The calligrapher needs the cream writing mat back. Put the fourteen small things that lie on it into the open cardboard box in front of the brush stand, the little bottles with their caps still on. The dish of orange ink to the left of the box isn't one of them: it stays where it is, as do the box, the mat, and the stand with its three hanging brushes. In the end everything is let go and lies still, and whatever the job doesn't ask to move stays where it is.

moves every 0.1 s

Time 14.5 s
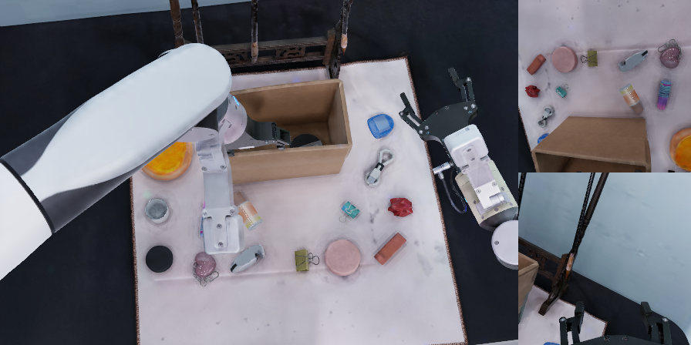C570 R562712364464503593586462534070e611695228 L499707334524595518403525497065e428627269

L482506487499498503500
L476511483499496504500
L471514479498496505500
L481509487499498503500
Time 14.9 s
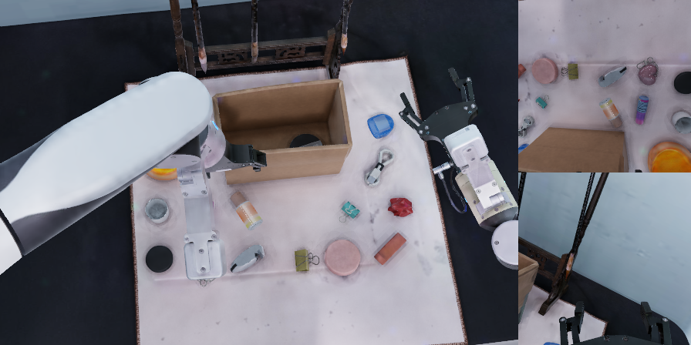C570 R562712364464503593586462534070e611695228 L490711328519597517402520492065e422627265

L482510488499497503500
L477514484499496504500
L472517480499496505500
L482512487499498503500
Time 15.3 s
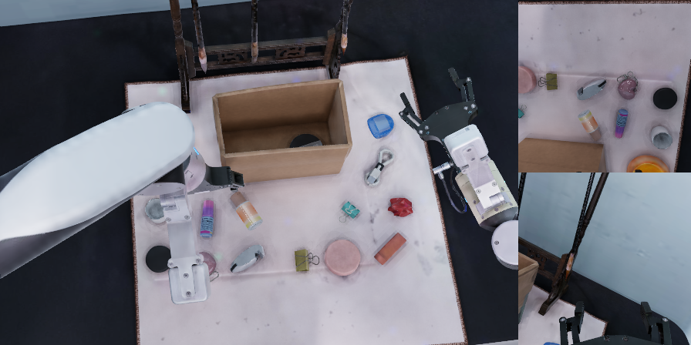C570 R562712364464503593586462534070e611695228 L482716321513598516402515487065e417627262

L483513487499498503500
L478517484499496504500
L473522479499496505500
L483516486499498503500
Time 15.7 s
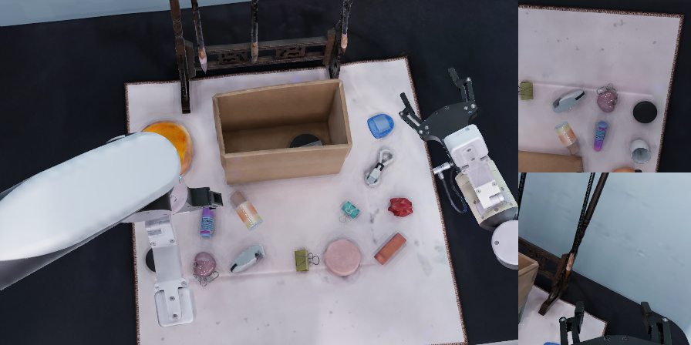C570 R562712364464503593586462534070e611695228 L474721315507598516402510483065e412628259

L483516486498497503500
L479518484499496504500
L478520482499497504500
L483516485498498503500
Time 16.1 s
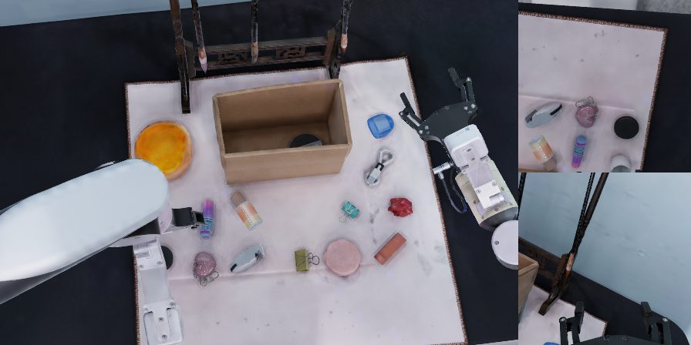C570 R562712364464503593586462534070e611695228 L467727310502599515402505479065e409630256

L486514489499498503500
L489513491499498503500
L492512491
L494510494499499501500
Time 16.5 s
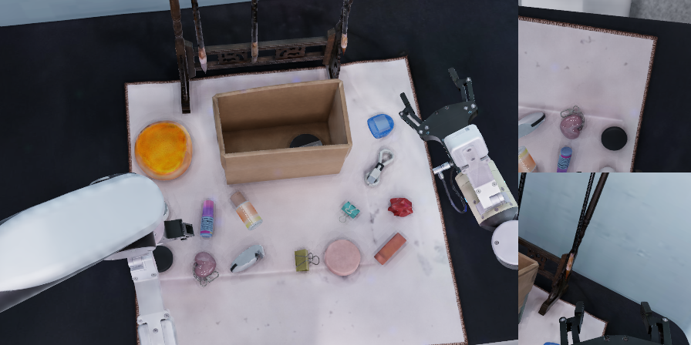C570 R562712364464503593586462534070e611695228 L463731307499599514403502476065e408631255

L494509495500498501500
L495508495
L495508494499499501500e502497501
L496508495e503496502
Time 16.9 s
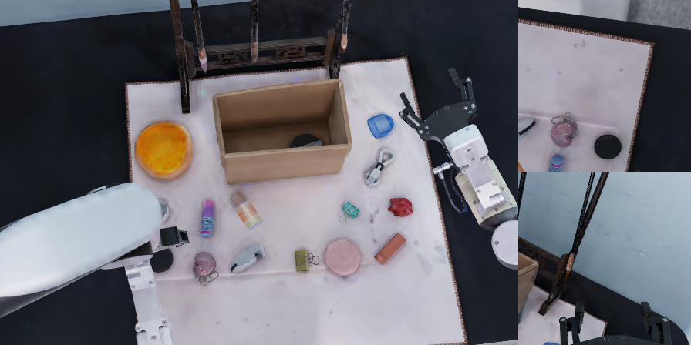C570 R562712364464503593586462534070e611695228 L462734305498599513403501474065e407631255

L497504498
L498502499
hold
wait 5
L501510500500500501500
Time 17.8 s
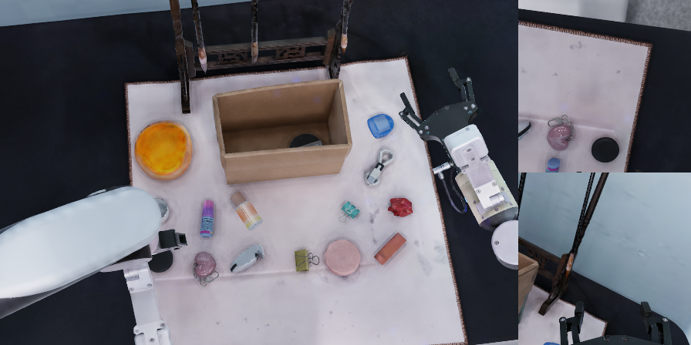C570 R562712364464503593586462534070e611695228 L461735305497599514403501474065e408631255

L502518500
L502521498
L500516498
L500513498
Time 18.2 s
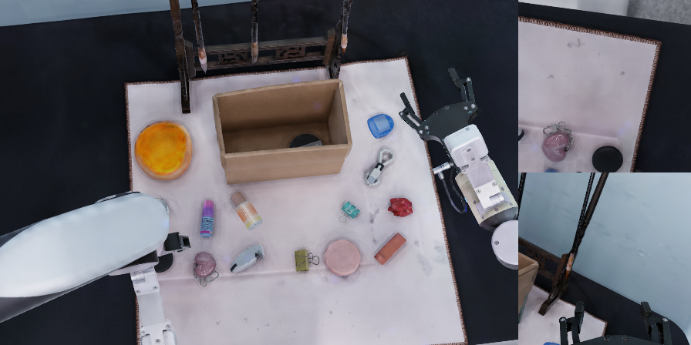C570 R562712364464503593586462534070e611695228 L461741305497599514403500474065e409633257

L500512498
L500511498
L500511498
L500510498
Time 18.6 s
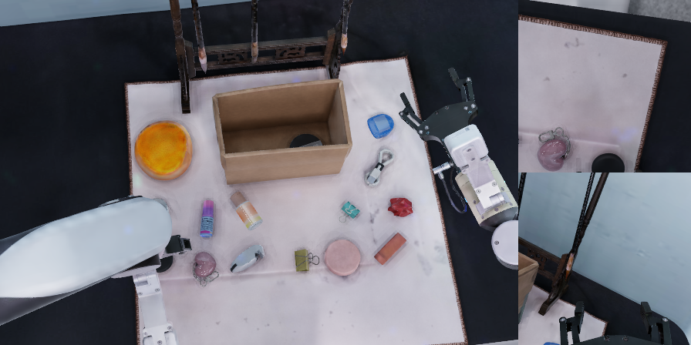C570 R562712364464503593586462534070e611695228 L461744305497599514403500474065e410635258

L500510498
L500509499
L500506499
L500504499
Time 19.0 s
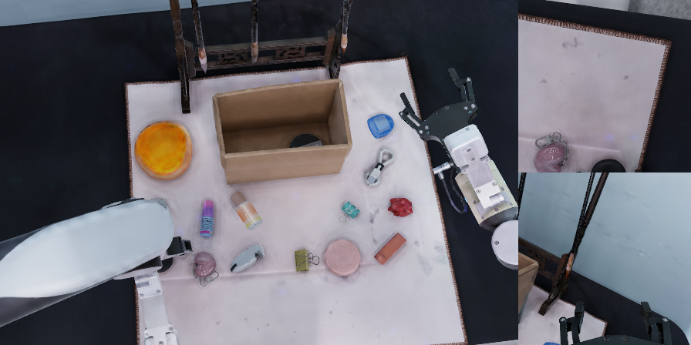C570 R562712364464503593586462534070e611695228 L461746305497599514403500474065e411636258

L500503498
L500503498
L500502498
L500502498
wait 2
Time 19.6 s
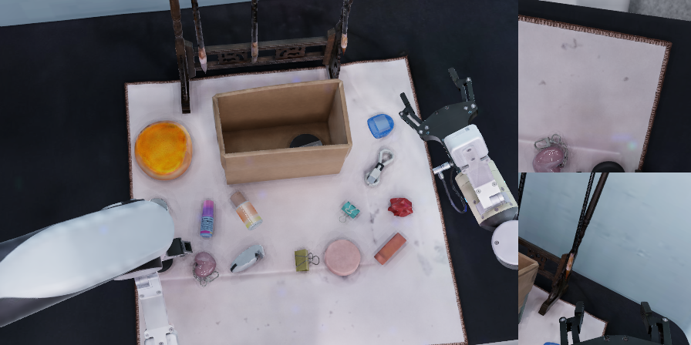C570 R562712364464503593586462534070e611695228 L461747304496599513403500474065e411636258

hold
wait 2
L500500500500500500460
L500500500500500500460
L500500500500500500460
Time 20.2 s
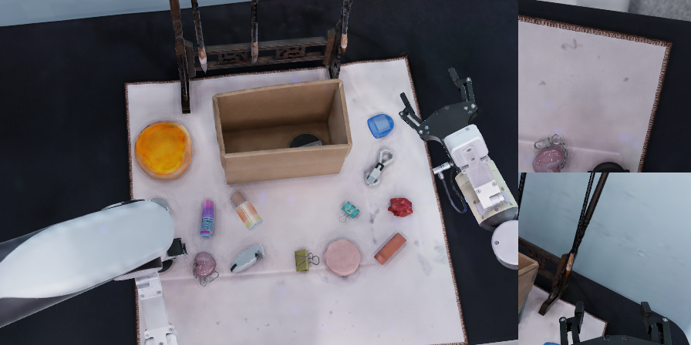C570 R562712364464503593586462534070e611695228 L461747304496599513403500474036e411636258

L500500500500500500465
L500500500500500500465
L500500500500500500465
L501486501
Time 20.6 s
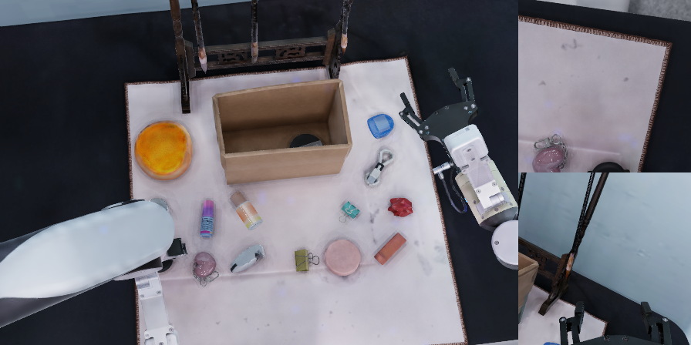C570 R562712364464503593586462534070e611695228 L461747304496599513403500474036e411636258

L502473502
L510457513502499500490
L516450520503499499490
L523447526504500499490
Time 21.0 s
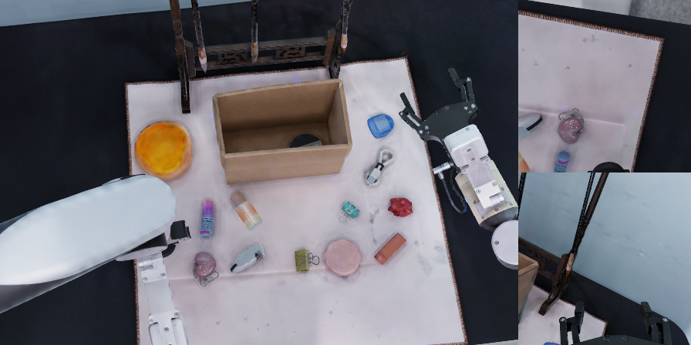C570 R562712364464503593586462534070e611695228 L465731308496599514404500473036e412630258

L525449528504499499490
L529454533504499499490
L530458536504499499490
L529469533e532480516
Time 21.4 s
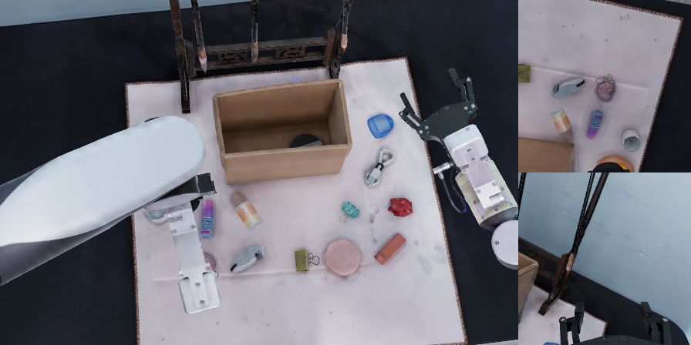C570 R562712364464503593586462534070e611695228 L476715320497599517404502471036e419624263

L527479530e533482514
L524483529503500500490
L515489519
L517493518
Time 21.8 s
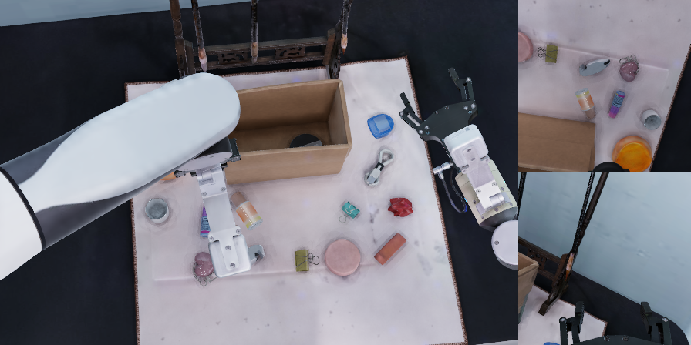C570 R562712364464503593586462534070e611695228 L483710329497598519404503471036e428620268

L522495524501499500490e532494510
L527496527e539496511
L516495519
L517499519502499499490
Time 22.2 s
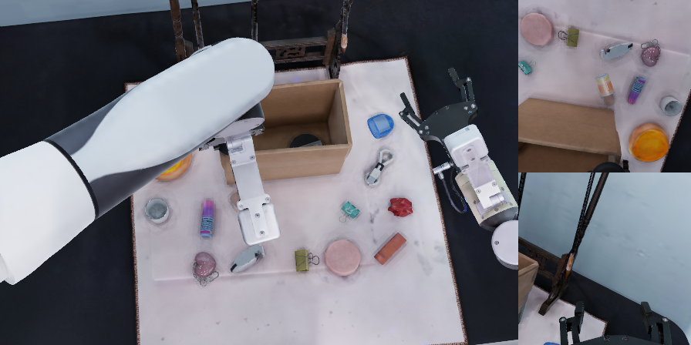C570 R562712364464503593586462534070e611695228 L490708338497598520404503471036e440619272

L521504522
L527505526501499499490
L519503516
L517510514
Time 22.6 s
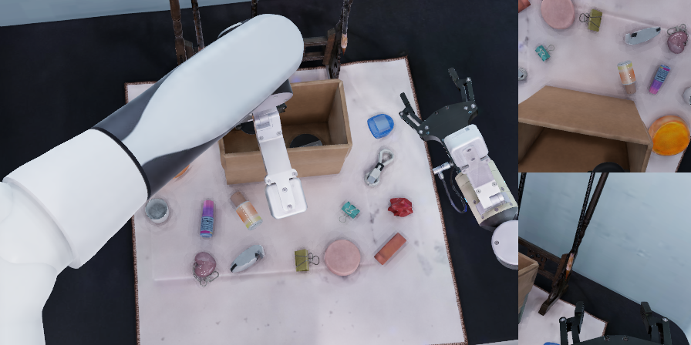C570 R562712364464503593586462534070e611695228 L498710348497598522405504469036e452625275

L518516519501499500490
L517516515
L510521507
L504527505501500499490
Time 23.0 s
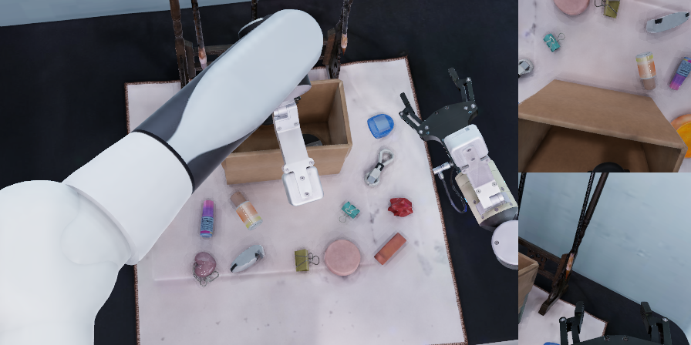C570 R562712364464503593586462534070e611695228 L503717354497597523405505469036e462632276

L502536501
L500538499
L500536499500499500490
L500525499
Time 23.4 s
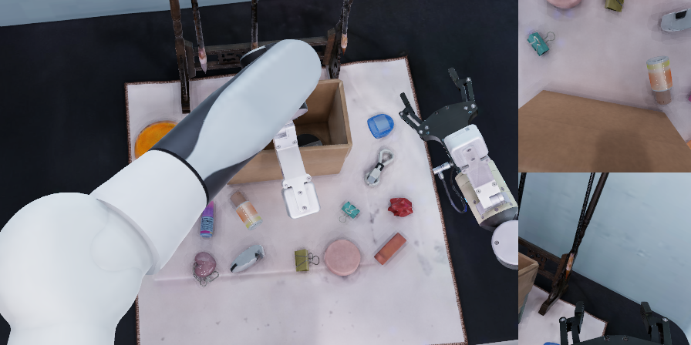C570 R562712364464503593586462534070e611695228 L503731354498597524405506469036e465640276

L500521499
L500519500
L500519499
L500515499e503516497
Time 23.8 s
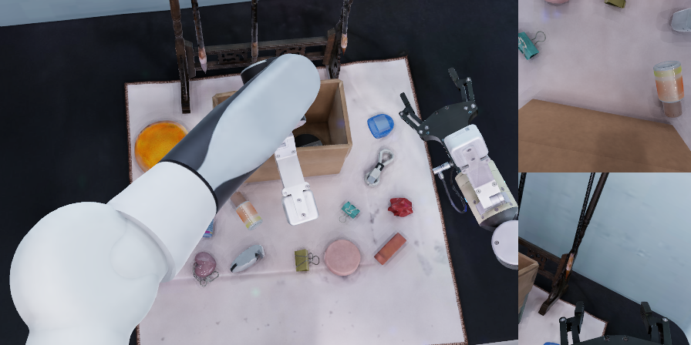C570 R562712364464503593586462534070e611695228 L503738354497597524405505469036e468645275

L500512500e501514497
L502511498
L501508499
L502507499
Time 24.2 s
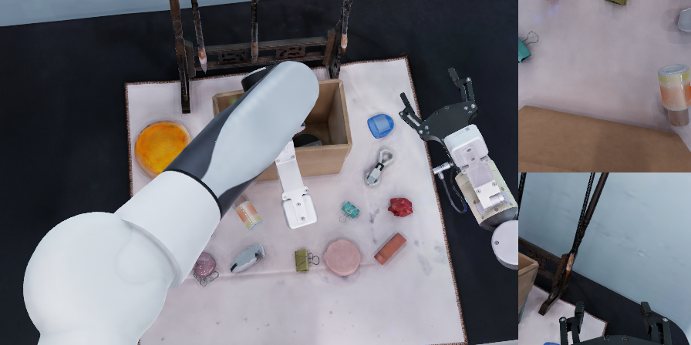C570 R562712364464503593586462534070e611695228 L503742354498597524405505468036e469650274

L500507500
L500508500
L500505500
L501502500
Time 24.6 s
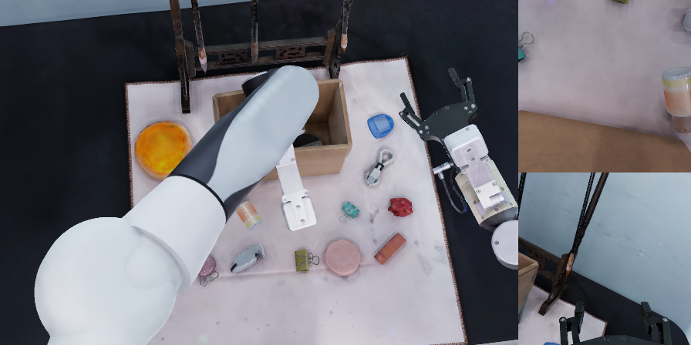C570 R562712364464503593586462534070e611695228 L503744354498597524405505468036e471651273

hold
hold
hold
hold
L500500500500500500516
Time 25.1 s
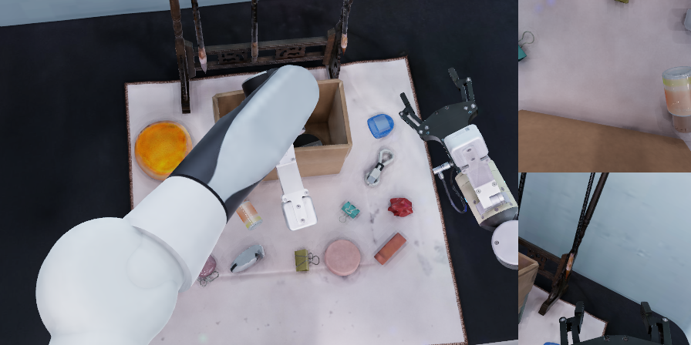C570 R562712364464503593586462534070e611695228 L503744354498597524405506468037e471652273

L500499500500500500516
L500499500500500500515
hold
hold
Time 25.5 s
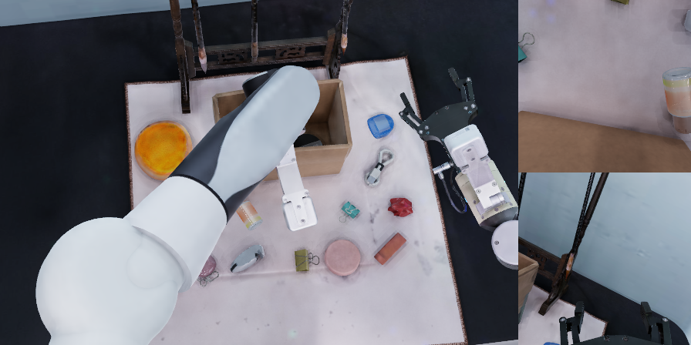C570 R562712364464503593586462534070e611695228 L504744354498597524405506469052e470651273

hold
hold
L500486500
L500473500
L500456503
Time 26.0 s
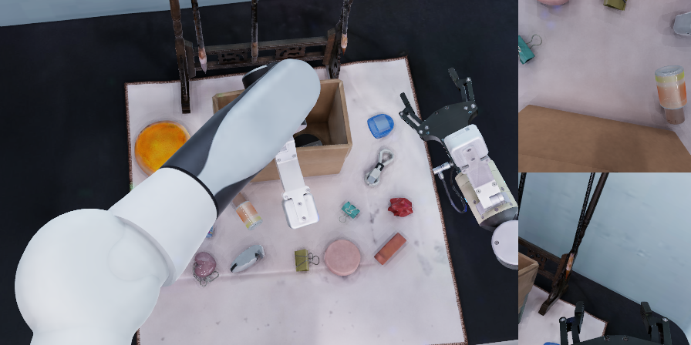C570 R562712364464503593586462534070e611695228 L503738353497597523405505468052e467646275

L500447502
L500442502501498500500
L500444502500496500500
L499457496499496499500
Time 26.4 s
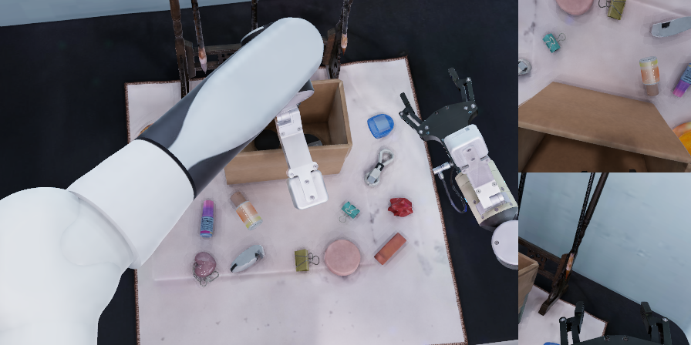C570 R562712364464503593586462534070e611695228 L503717353496597522407504465052e460634276

L496468490499497499500
L489480480499497500500
L485485473499497500500
L486490474499497499500
